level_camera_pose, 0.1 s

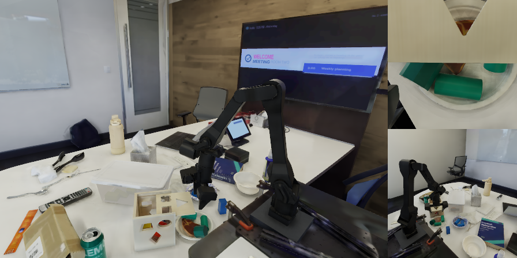R 35 498 642, -15 99 -5, -19 2 98, 86. Camera 636, 1 33 94, 100 -4 0
R509625410485599495481502598086

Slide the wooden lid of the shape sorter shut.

R507627410484599494481503598086
